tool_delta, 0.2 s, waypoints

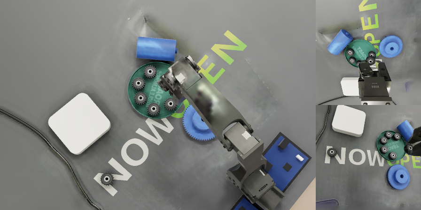R 21 643 151, -1 100 1, 63 1 -77, 19. Camera 714, 0 98 19, 100 0 0

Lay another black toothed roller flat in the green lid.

R508494533502500505487
